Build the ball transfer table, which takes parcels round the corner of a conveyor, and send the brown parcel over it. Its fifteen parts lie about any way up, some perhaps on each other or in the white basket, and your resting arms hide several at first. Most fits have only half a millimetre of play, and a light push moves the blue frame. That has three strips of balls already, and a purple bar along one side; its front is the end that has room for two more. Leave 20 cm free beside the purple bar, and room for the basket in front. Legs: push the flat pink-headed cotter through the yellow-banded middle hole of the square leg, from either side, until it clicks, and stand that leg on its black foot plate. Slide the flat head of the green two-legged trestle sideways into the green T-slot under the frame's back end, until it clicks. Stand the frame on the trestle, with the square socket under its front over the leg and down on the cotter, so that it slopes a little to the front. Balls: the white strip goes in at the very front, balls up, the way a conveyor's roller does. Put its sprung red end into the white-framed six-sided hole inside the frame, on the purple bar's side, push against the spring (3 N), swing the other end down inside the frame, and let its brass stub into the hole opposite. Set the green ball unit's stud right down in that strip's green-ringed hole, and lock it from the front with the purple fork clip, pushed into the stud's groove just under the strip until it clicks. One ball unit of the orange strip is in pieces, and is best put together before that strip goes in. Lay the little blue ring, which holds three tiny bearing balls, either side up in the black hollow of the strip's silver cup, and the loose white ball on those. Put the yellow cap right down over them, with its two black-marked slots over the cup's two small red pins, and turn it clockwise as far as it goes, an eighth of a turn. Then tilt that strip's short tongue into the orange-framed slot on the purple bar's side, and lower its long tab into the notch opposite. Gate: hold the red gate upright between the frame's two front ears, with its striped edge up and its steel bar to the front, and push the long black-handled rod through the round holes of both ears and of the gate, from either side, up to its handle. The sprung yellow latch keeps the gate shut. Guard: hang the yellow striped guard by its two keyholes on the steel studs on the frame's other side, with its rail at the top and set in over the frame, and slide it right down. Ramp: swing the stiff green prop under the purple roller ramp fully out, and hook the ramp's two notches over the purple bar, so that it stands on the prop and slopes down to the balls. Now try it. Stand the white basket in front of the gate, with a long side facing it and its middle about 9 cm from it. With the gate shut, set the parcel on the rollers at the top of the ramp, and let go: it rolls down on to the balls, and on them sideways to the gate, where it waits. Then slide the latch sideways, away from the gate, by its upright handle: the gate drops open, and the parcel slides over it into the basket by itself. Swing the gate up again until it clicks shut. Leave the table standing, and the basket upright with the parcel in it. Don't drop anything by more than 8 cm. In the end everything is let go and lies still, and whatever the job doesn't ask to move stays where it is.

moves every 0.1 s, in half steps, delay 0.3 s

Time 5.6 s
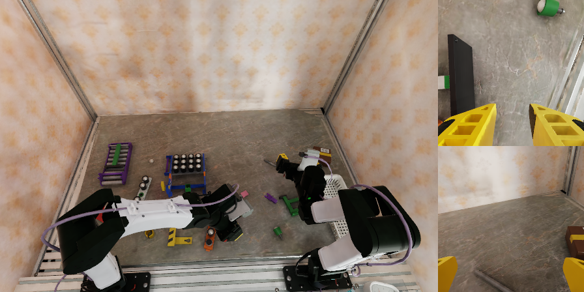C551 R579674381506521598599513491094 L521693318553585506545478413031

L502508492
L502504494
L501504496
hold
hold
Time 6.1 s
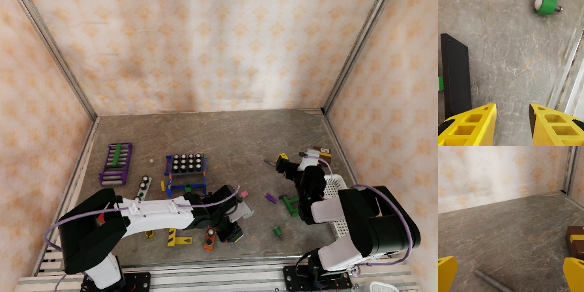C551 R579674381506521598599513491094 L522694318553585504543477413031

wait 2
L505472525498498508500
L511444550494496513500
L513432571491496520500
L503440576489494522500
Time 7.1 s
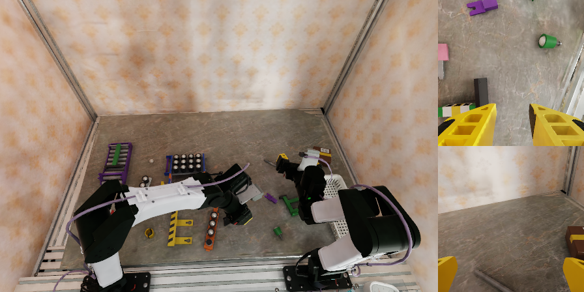C551 R579674381506521598599513491094 L528684331549587504546478414031

L476514522488498517500
L480508523491498514500
L483502520493498510500
L486498517493498508500
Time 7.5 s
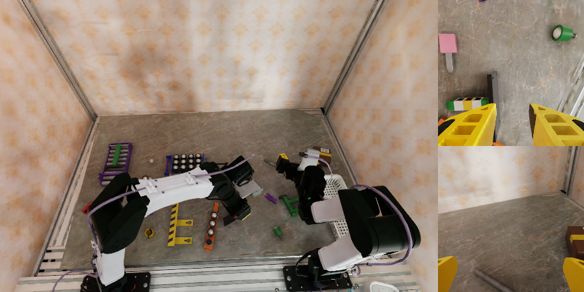C551 R579674381506521598599513491094 L526687332540592498548478415031

L488500517493498508500
L488500517493496510500
L486500517493496508500
L486496512493498508500
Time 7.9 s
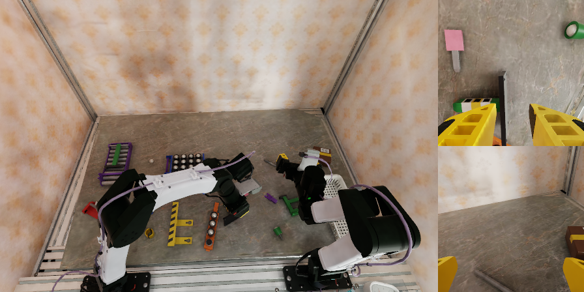C551 R579674381506521598599513491094 L525689335537593497548477415031

L485492508496498507500
L488490505496498505500
L489490503496498505500
L488490505496498505500
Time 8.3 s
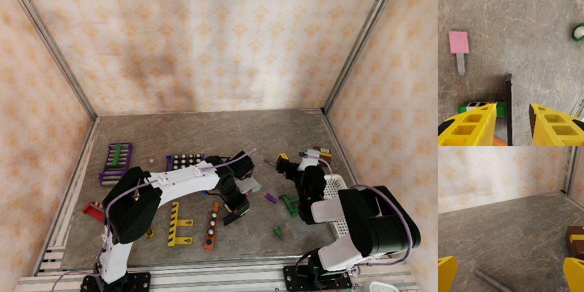C551 R579674381506521598599513491094 L525691337536593496549477416031

L489490503496498505500
L491492503
L491496501
L494500500
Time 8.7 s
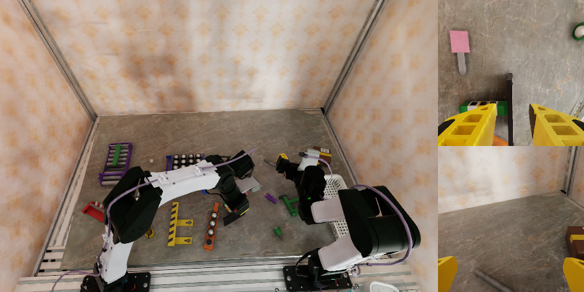C551 R579674381506521598599513491094 L525690337535593495549477416031

hold
hold
hold
hold
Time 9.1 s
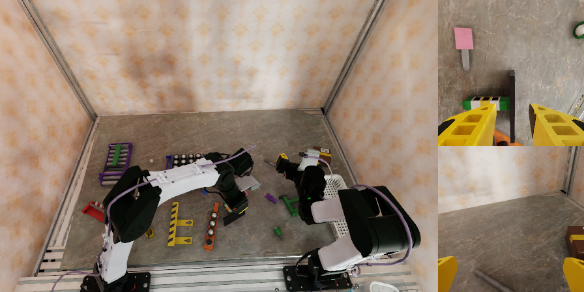C551 R579674381506521598599513491094 L524689337534594494550477416031

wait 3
L507516498
L513530498
L514540494502500501500
L514536494
L513532494
L511532493
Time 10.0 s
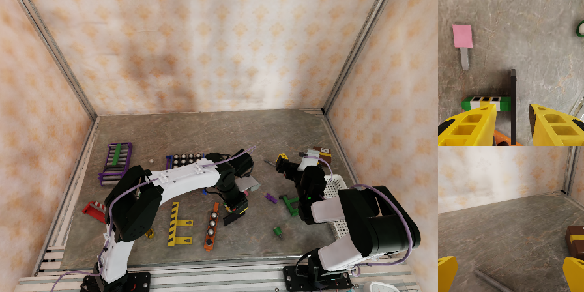C551 R579674381506521598599513491094 L524692338532594494550477417031

L509536490
L509538492
L507536490
L507534490
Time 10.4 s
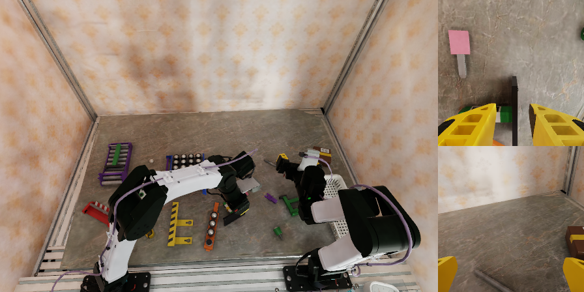C551 R579674381506521598599513491094 L526694338534594494549477416031

L506532489
L505528491
L502524492
L501520492
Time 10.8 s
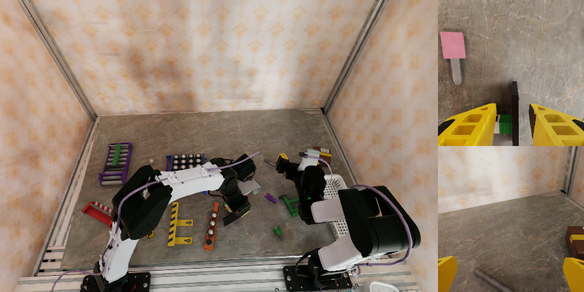C551 R579674381506521598599513491094 L527697338534594494549477416031

L499518491
L499518491
L498514493
L500506500
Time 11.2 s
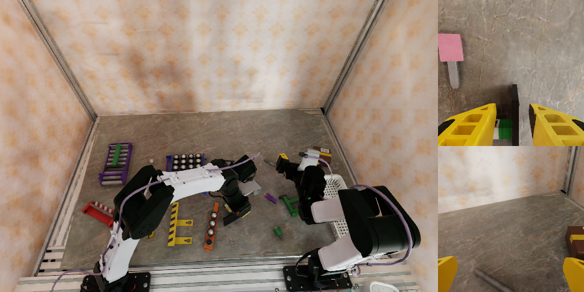C551 R579674381506521598599513491094 L527698338534594494549477416031

L499502504
L499502504
hold
hold
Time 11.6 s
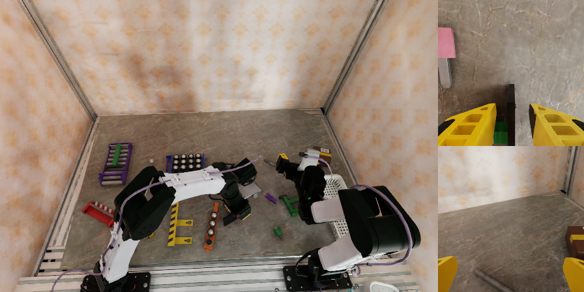C551 R579674381506521598599513491094 L527700336533594494550477416031

L498500499499500502470
L498500499499500502470
L499500497500500500489
L499500497500500500495
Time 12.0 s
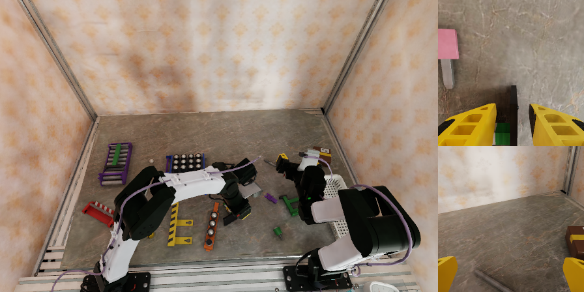C551 R579674381506521598599513491094 L527700337533594495550478417021

L499500497500500500495
L499500497500500500495
L499488497
L497476497
L497452497
L496428499
L500404500
L505380504
L505394504504502493495
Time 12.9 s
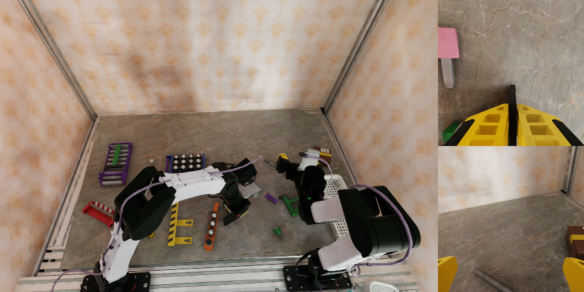C551 R579674381506521598599513491094 L526700336531595494551478417006

L502414501504502493495
L498434499504502495495
L498444499504500495495
L503444503504500493495
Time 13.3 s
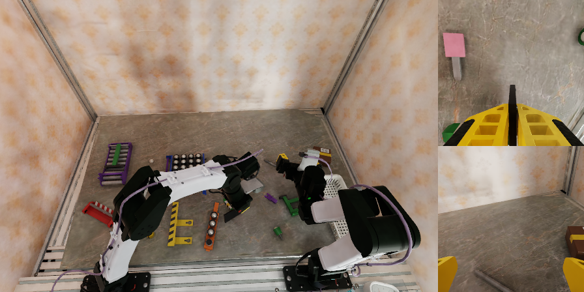C551 R579674381506521598599513491094 L527692337531595494551478417006

L506442506507500492495
L508446507507502490495
L507460504505502491495
L502482501
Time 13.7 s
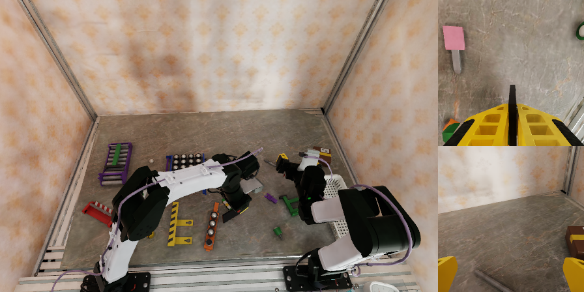C551 R579674381506521598599513491094 L526691336530595493552478417006

hold
L498510499
L500508500
L501508498
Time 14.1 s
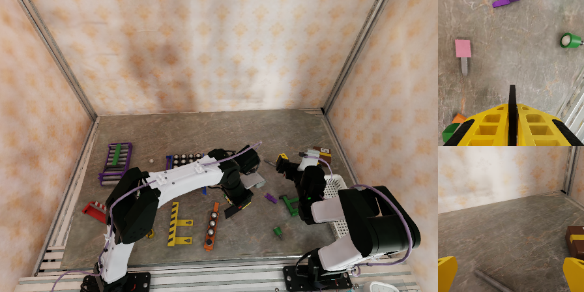C551 R579674381506521598599513491094 L527684337534594496551478417006

L501508498
L501508498
L501508498
L501508496
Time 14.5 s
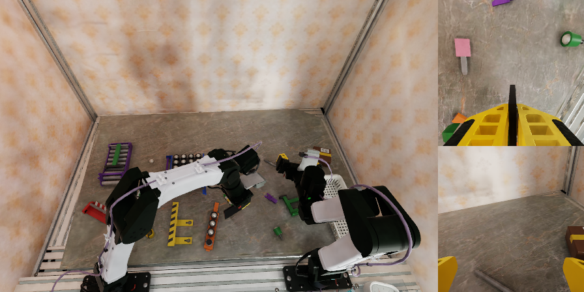C551 R579674381506521598599513491094 L527684337534594496550479416006

L499508496
L499508496
R489502496492504504500 L470500497499496504495
R479502493486508510500 L442490498499492504495
R470500490481512515500 L415480498501488504495
R478488495488514513500 L427466506504488499495
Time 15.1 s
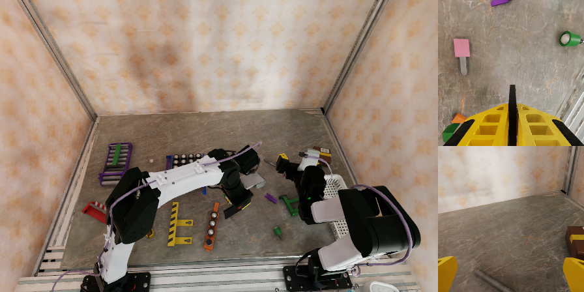C551 R579675381506521598599513491094 L527684337534594496550478416006

R485492495485518514500 L431454507507488498495
R486506491479520514500 L428458502506490500495
R481508488476522515500 L413466497505488504495
R486500491481520513500 L425472499505490504495
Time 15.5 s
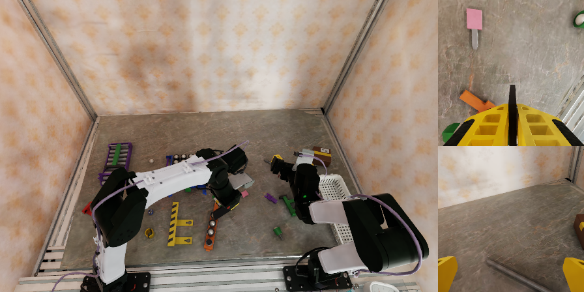C551 R573676379506529595598517488094 L517683336532595496555478419006

R489502488479520512500 L423470498507490504495
R488506486477522514500 L416470499506490506495
R480502483476522515500 L404470499506488506495
R486498485482518511500 L418474501506490506495
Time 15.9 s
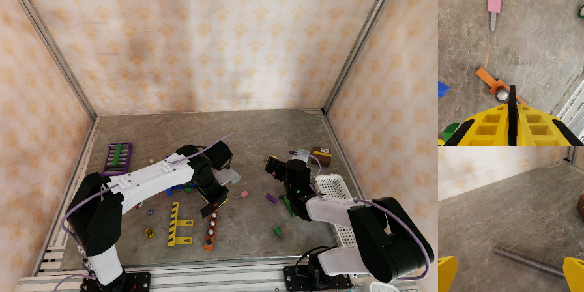C551 R569678378510542590595522479094 L506677336532595499559479422006

R488502484480520510500 L419476497506490508495
R487506481477520512500 L415478496505490510495
R478504483477522514500 L401476496505488510495
R485504482480518510500 L415478496505490510495
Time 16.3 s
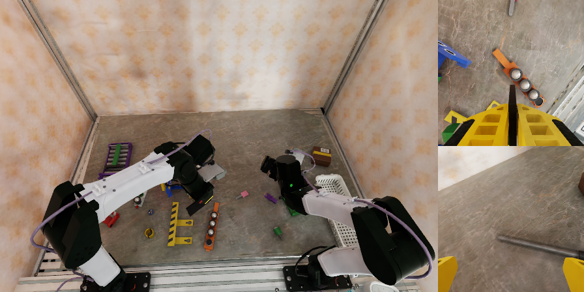C551 R565681376513553584592525470094 L495672336533594502563480425006

R488516479477520507500 L415478492505492510495
R486524477472520508500 L413480489503492511495
R480522477470520509500 L401480489503490511495
R486514479475516507500 L415484490503492511495
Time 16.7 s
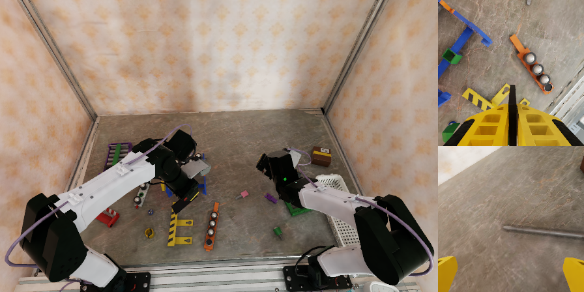C551 R561680375513560579589529464094 L484668337532595505567481428006

R479518474470520509460 L445494487501496509495
R469526467462522513460 L470504488499500508495
R455530463454524519469 L480508490499500508495
R453534456449524522490 L483506493500498506495
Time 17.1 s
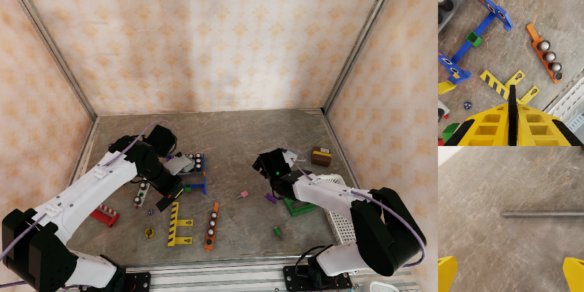C551 R557682373514570570584529454084 L473664337530595508571483432006

R456536448447526521495 L483506495500498506495
R457538444445526520500 L483506495500498506495
R456536440443526520500 L484504497502498507495
R456534440443526520500 L490500499
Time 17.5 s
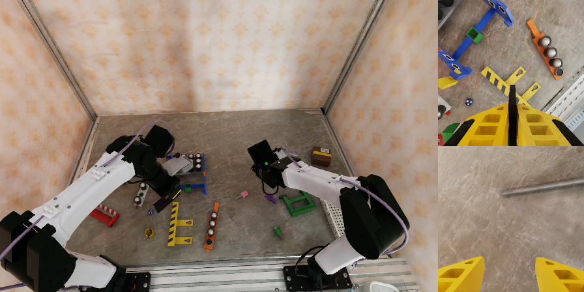C551 R549685371512584553574528439045 L472664336529595507571483431006

R471524447456520513500 L494498500
R475522448459518510500
R477520448460516508500
R474518456462514509500
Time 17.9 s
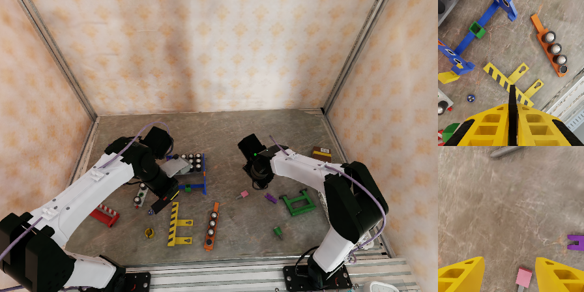C551 R541690368505594534564523427045 L470664336527596508572486432006

R482516458468510507500
R486514458469510505500
R489510463472508504500
R488510467472508504500
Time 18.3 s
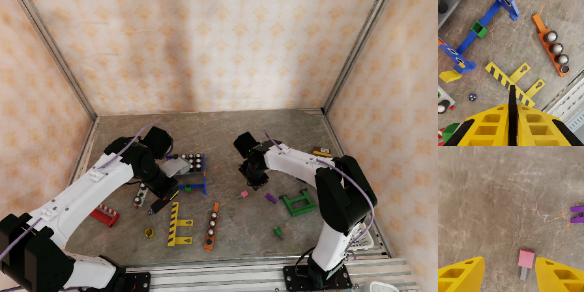C551 R537692365501597523558518421045 L470664336526596508572486432006

R488510467472508502500
R490512465472510502500
R490510465472510502500
R496508467477508499500
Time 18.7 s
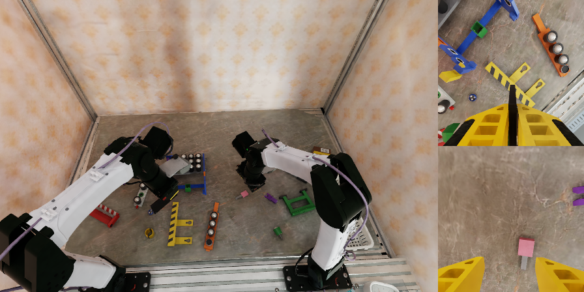C551 R534693363497599515555514417045 L470664336526596508572486432006

R501506469480504498500
R505504472485502495500
R506504475485502495500
R508504475485502493500
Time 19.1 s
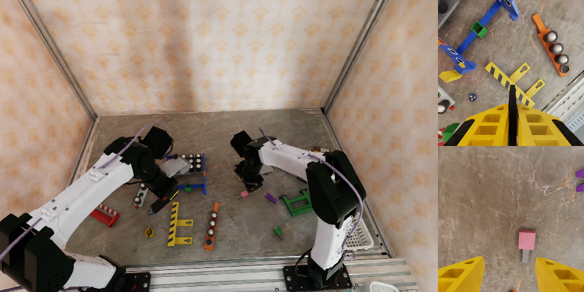C551 R532694362494599509551511415045 L470664336526596508572486432006

R508504475485502493500
R509502478487502494500
R508502482491500495500
R504500487495500496500
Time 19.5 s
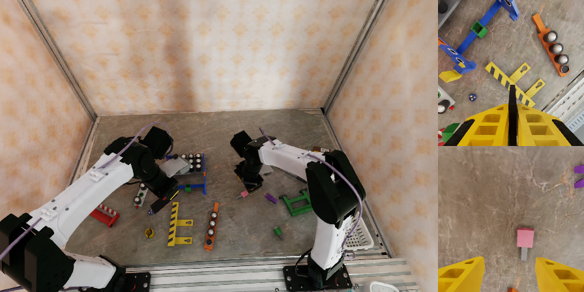C551 R532694361494600507551509414045 L470664336526596508572486432006

R502500492
hold
hold
hold
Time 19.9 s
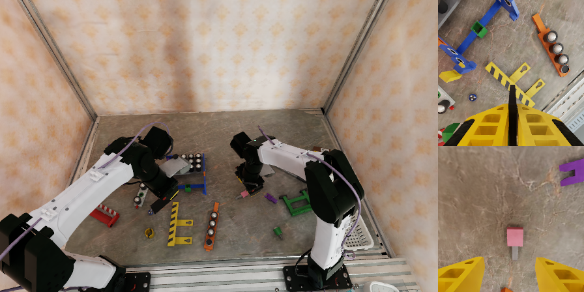C551 R533694359496600503550504414045 L470664336526596508572486432006

hold
R497518501501498498500
R498534499499498496500
R498546499
R497542501
R499538502
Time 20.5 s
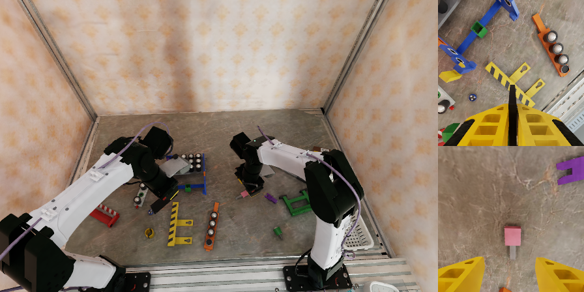C551 R533695358497600502550503414045 L470664336526596508572486432006

R501536503
R502536501
R502536501
R502534501
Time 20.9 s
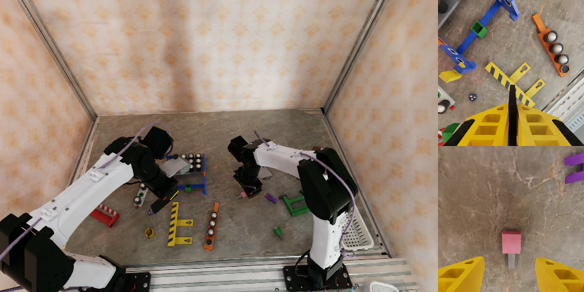C551 R532699358498600500551501414045 L470664336526596508572486432006

R502534501
R504532501
R504526499
R504520499
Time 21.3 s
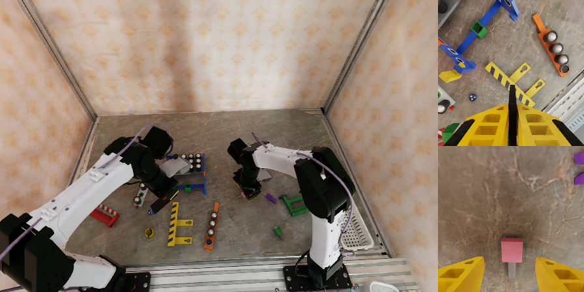C551 R532703358498600501551502414045 L470664336526596508572486432006

R504518499
R505516497
R505516497
R504514499
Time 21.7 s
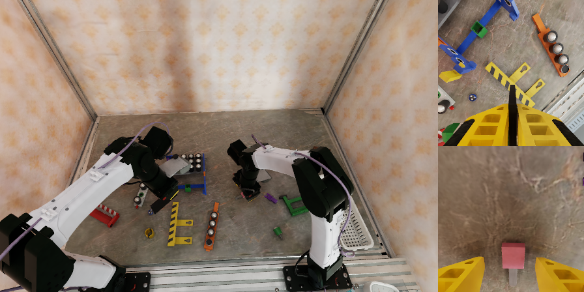C551 R532704358498600501551502414045 L470664336526596508572486432006

R501508503
R501504503
hold
R504500501501500498460
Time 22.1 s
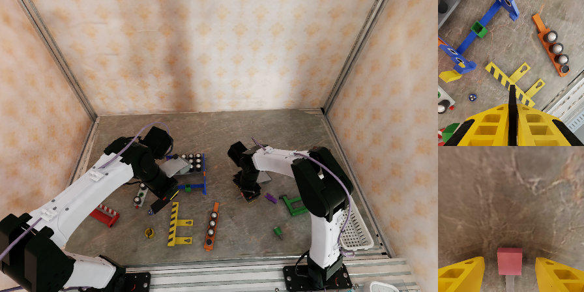C551 R532706358498600501551502414045 L470664336526596508572486432006

R504500501501500498460
R501500503501500498477
R501500503501500498482
R501500503501500498482
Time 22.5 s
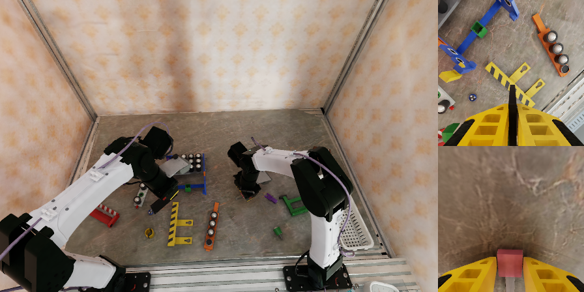C551 R532706358498600501551502414021 L470664336526596508572486432006

R501500503501500498482
R502484501
R502468501
R502438501
R504408501
R500414500
R501430496
R503448490
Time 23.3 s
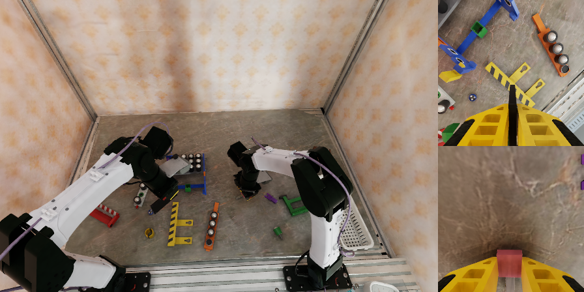C551 R533705358499600501551501414019 L470664336526596508572486432006

R502458492
R499458497
R496462501505500506490
R495472503
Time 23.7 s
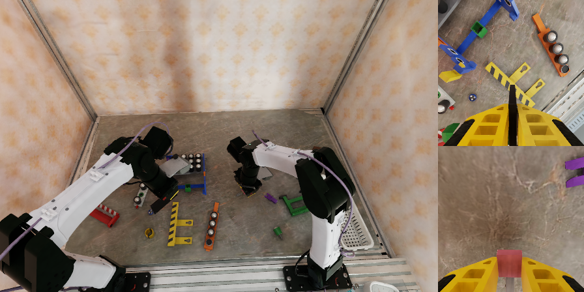C551 R533700358501600500551500414019 L470664336526596508572486432006

R498488499
hold
R498504499
R497504501
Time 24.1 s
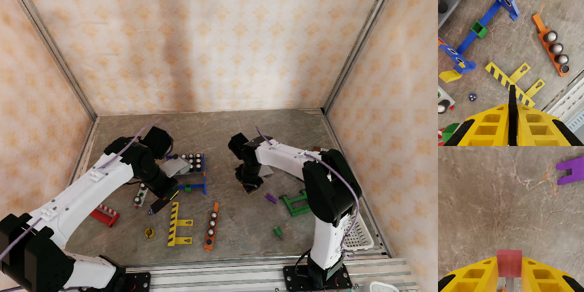C551 R533695358499600502551503414019 L470664336526596508572486432006

R497504501
R497504501
R497504501
R497504501
R497504501
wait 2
R499504502 L521506494511512499495
R499504502 L541510490521526500495
R499504502 L555514486530536499495
R499504502 L561506500540540498495
R499504502 L558502514547538498495
